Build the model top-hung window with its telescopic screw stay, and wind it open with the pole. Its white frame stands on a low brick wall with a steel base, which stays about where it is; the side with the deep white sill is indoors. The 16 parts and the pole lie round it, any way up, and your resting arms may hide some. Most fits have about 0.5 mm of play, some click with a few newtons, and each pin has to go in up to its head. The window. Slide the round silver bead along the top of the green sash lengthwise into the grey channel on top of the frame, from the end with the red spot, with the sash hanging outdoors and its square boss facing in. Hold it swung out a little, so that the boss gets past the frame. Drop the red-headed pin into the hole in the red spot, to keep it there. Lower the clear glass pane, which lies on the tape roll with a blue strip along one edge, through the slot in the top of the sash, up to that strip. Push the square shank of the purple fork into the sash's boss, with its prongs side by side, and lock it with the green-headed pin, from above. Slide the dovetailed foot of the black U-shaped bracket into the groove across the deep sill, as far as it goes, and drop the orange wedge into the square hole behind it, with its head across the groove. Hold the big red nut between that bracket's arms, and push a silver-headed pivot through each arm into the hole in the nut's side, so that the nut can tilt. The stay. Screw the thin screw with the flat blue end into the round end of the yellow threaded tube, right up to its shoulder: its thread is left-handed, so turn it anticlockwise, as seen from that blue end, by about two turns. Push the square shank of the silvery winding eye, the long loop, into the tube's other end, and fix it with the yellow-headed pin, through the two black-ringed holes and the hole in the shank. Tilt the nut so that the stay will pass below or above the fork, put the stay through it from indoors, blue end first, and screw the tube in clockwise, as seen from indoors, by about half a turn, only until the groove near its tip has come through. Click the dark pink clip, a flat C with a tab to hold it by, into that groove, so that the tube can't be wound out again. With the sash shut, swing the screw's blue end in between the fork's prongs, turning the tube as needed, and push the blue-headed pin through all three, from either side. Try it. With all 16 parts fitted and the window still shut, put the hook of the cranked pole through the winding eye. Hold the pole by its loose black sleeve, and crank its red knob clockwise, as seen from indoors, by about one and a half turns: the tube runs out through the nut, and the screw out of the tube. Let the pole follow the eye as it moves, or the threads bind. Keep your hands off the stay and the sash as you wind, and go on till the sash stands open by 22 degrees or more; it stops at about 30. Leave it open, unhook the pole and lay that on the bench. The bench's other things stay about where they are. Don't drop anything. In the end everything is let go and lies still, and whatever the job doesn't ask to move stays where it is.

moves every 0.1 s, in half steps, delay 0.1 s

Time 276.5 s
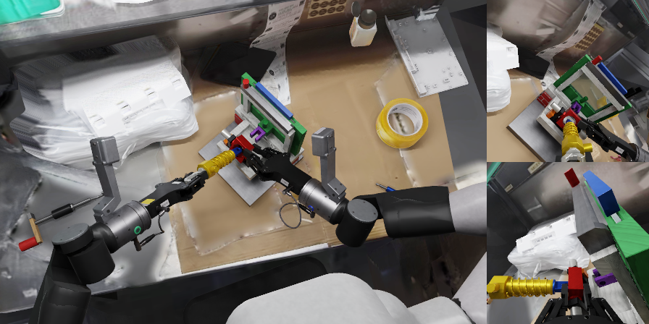C572 R501746335423522560560555558019e622694295 L478733317561549562573434480032e417709198

L509506510
L508506507
L508508507
L510508508
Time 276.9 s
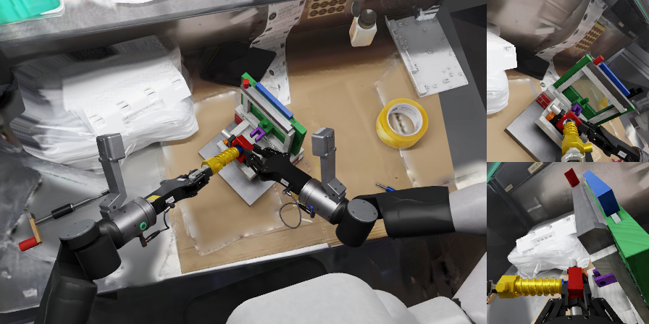C572 R501746335423522560560555558019e622694295 L480735318562549562573434480032e418711200

L506504507
L504504506
L504504506
L505504504
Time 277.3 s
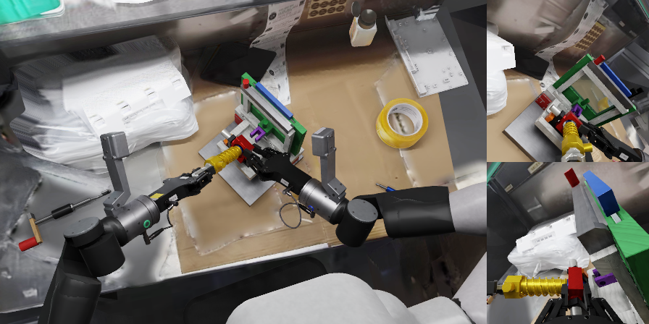C572 R501746335423522560560555558019e622694295 L481736319562549562573434480032e419713202

hold
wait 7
L499502502
L501502503
L503502503
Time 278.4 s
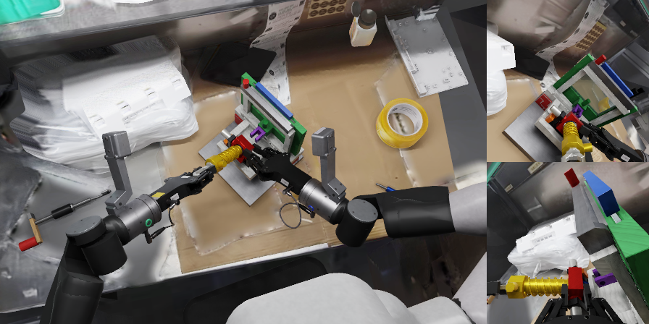C572 R501746335423522560560555558019e622694295 L481736320561549562573434480032e419713202

L505502504
L505504504
L506504502
L504502501
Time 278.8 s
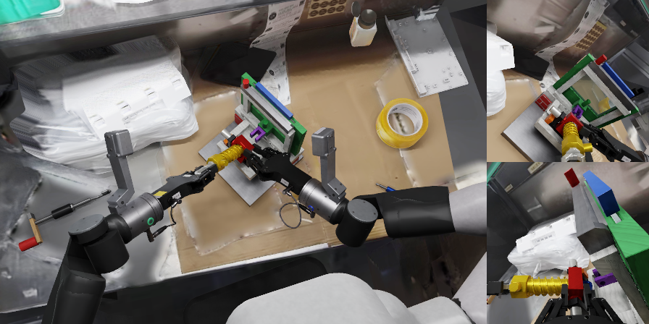C572 R501746335423522560560555558019e622694295 L482737321561549562573434480032e420714203

hold
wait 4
L503502503
L504506506
L506506507
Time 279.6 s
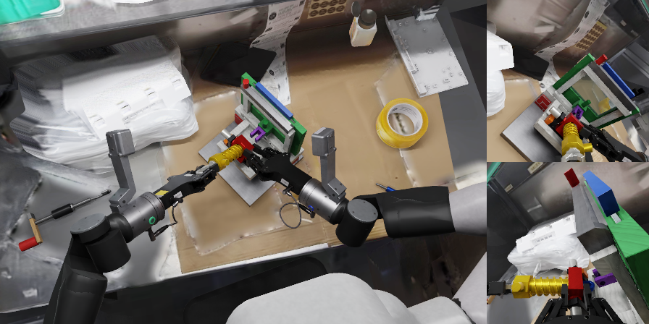C572 R501746335423522560560555558019e622694295 L482737321561549562573434480032e420714203

L508506507501500498490
L506506507
L504504506
L503502503
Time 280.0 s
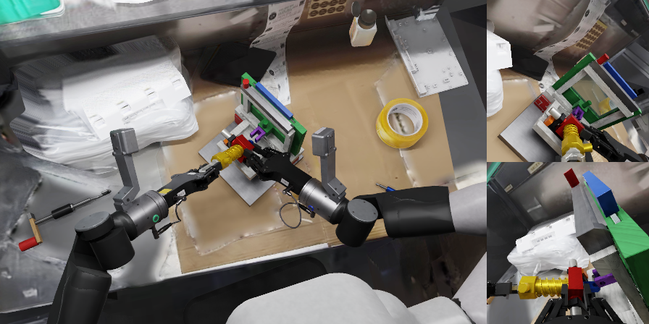C572 R501746335423522560560555558019e622694295 L484739323562549562572434480032e421716205

L503502503
hold
hold
hold
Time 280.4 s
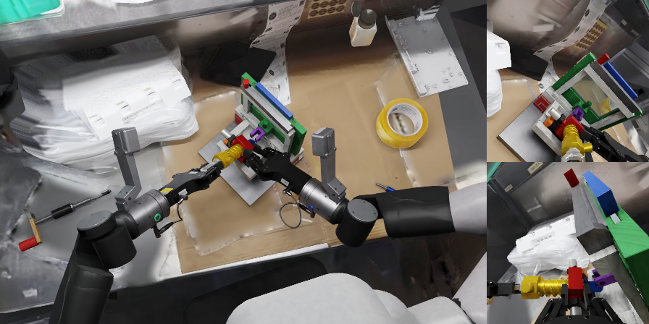C572 R501746335423522560560555558019e622694295 L484739323562548562572434480032e422716205

hold
R498500499500498500514
R498500499500498500509 L501500503499500502490
R506498496500500500508 L503500503498498506490
R508492490 L505498504495496507490
R521488478 L506496502509508514490
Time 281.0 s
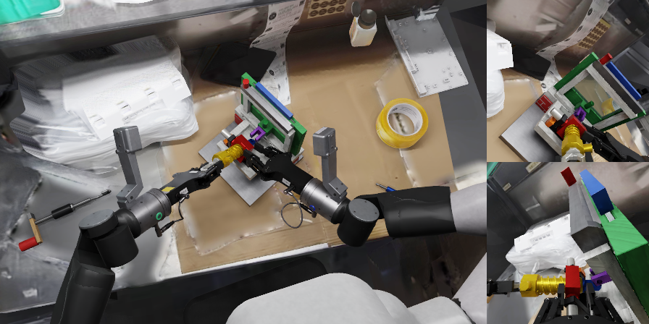C572 R502747335423523560561554558028e623694295 L484740324560551562574435482032e422716206

R531484469 L504498501522520521490
R521490478 L500500500533530532490
R505494491 L500500500542538542490
R495494496 L500500500547542546490
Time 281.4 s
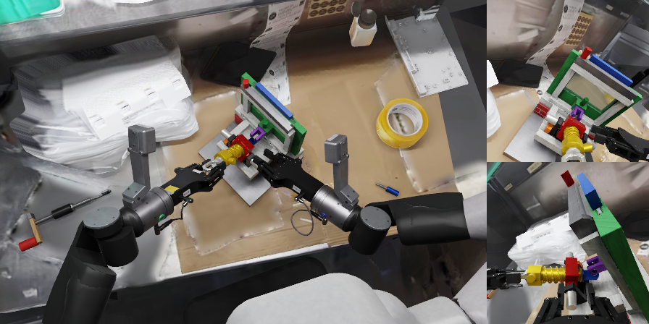C572 R507746331423523560561554558028e627691293 L485739324560551562580456459032e419713207

R495494496 L500500500547544546490
R495494496 L499500502547544546490
R495492496 L499500502547544546490
R495492496 L500500500547542546490
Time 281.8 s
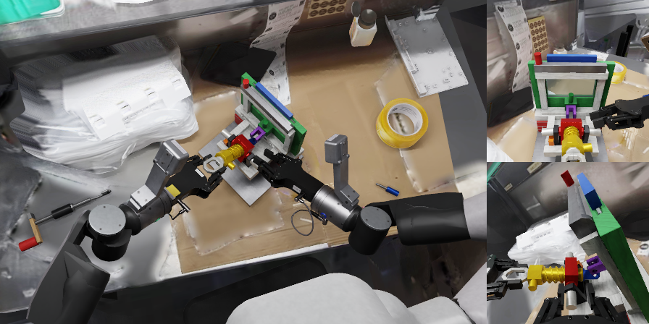C572 R507746331423523560561554558028e627691293 L485740324562550560568502427032e412705210

R495494496 L500500500547542546490
R496494499 L500500500542540542490
R496494499 L499500502537536538490
R494494498 L499500502530526529490
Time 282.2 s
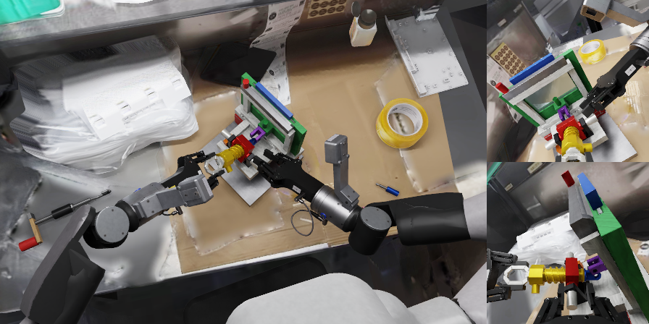C572 R507746331423523560561554558028e627691293 L485740325564551558537546419032e409700212

R496494499 L500500500522518521490
R496494499 L500500500511510511490
R496494499
R496494499
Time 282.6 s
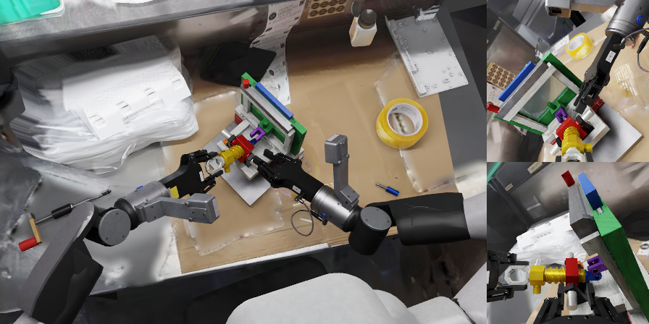C572 R507746331423523560561554558028e627691293 L485740325564552557521560423032e409699213

R496494499
R496494499
R496496499
R498496499
R498496499
R498496499
R498496499
R498496499
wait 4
L499502497504498495490
L500506496507498492490
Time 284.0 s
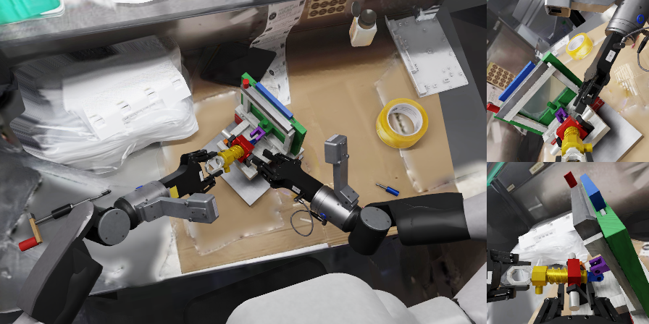C572 R507745331423522560560555558028e627691293 L485740325564551557521560423032e409699213

L498512493511496487490
L497516492513496483490
L500516489514490486490
L503516486516486491490
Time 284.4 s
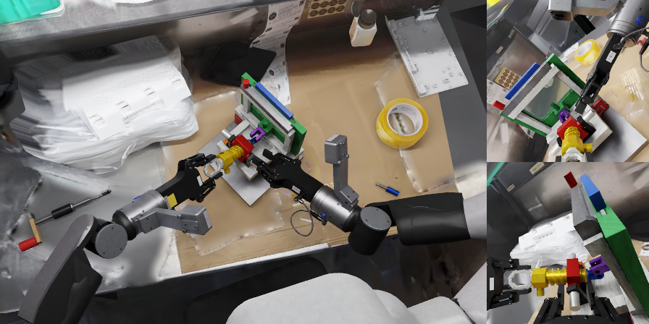C572 R507745331423522560560555558028e627691293 L485742324566540563529564429032e409700209

L500514489513496488490
L494514498508508484490
L490514505506514485490
L491512507505514487490
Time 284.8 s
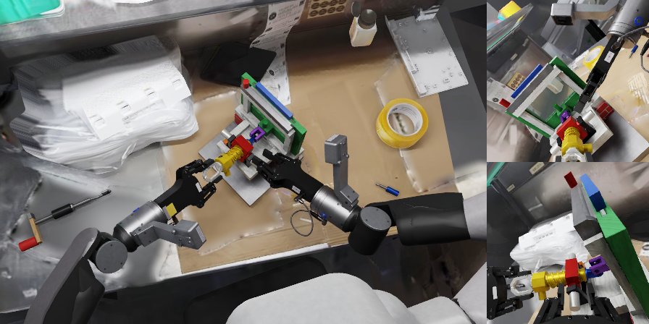C572 R507745331423522560560555558028e627691293 L484744323570528566535567435032e411702207

L493508508504512491490
L497508503507502492490
L501508498511494494490
L505510491507490494490
